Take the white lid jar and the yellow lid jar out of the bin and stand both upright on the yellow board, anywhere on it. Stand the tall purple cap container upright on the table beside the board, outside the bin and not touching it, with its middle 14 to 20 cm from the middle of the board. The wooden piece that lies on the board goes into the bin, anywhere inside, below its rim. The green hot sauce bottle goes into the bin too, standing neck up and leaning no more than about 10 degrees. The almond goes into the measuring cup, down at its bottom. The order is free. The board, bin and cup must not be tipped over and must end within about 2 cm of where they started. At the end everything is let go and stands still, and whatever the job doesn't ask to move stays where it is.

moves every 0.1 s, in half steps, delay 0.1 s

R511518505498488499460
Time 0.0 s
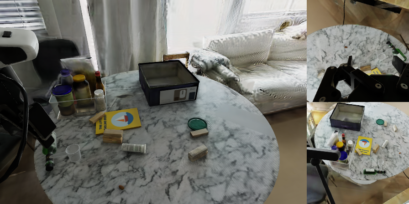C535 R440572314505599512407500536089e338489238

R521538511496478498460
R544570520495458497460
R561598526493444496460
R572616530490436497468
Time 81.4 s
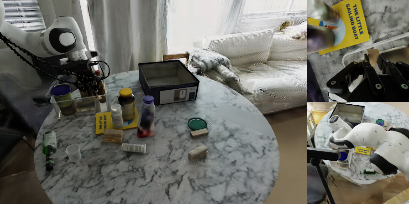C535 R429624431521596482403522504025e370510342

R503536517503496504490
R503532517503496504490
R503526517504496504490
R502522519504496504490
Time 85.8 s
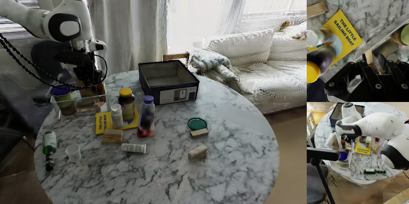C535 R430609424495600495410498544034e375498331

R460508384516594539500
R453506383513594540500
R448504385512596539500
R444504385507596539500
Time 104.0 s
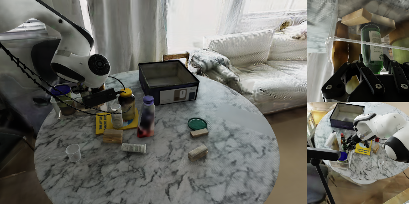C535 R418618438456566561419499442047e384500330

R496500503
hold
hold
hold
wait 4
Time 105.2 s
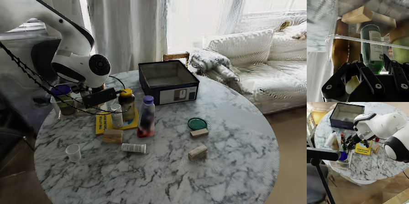C535 R418617439455566561419500441047e384500331

R498504499500500500516
R498504499500500500516
R499504497498500499509
R500506496
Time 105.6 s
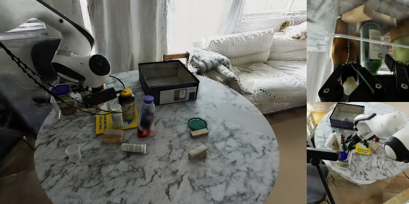C535 R418617439455565561419500441063e384500331

R500506496
R500506496
R500506496
R500506496
R500506496
R500506496
R500506496
R500506496
R508490484
R519472471
R530448453
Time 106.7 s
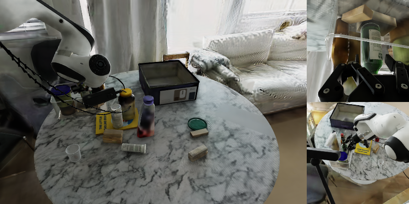C535 R418617438455566561420500441062e385500330

R542422438
R542402429
R536390424
R523400431502502505500
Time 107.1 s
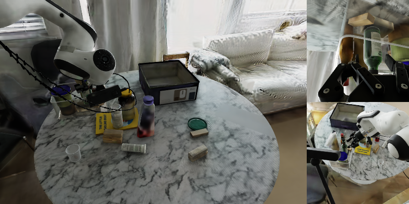C535 R426610432457567560420502440062e385497326

R510414440501502507500
R498440454499502506500
R489460468499502506500
R486472475
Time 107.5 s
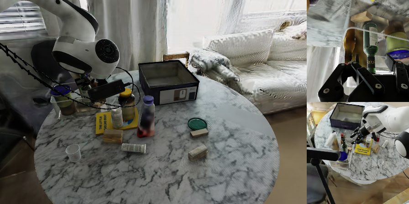C535 R429603428457566561419502441062e385493321

R486476479
R489476481
R488474483
R490472484
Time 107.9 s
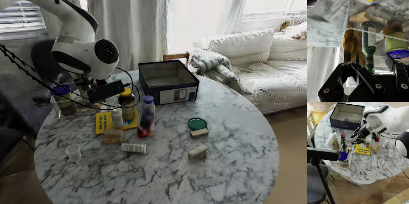C535 R429603427457566561419501441062e385492320

R490472484
R490472484
R490472484
R490472484
R492474485
R493480487
R496488489
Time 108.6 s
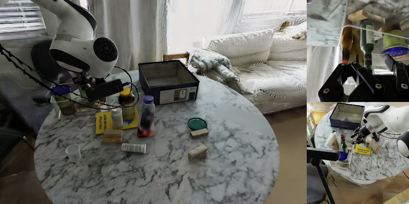C535 R428600425456566561419500441062e384491318

R498498495
R501504498
R502506501
R504506502
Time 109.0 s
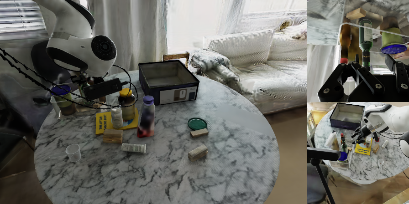C535 R427599424456565561419500441062e384490317

R504506502
R504506502
R504506502
R503506504
R503506504
R503506504
R503506504
R503506504
R503506504
R503506504
R503504504
R503502504
R503500504
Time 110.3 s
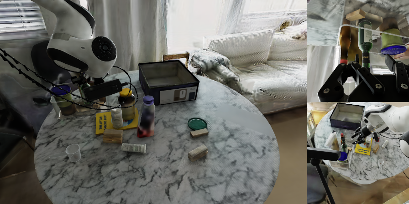C535 R427599424455566561419499441062e384490317

R502498505
R502498505
R503500504
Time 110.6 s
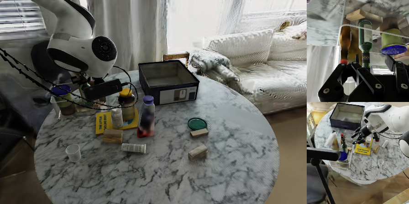C535 R427599424456566561419500441062e384490317

done
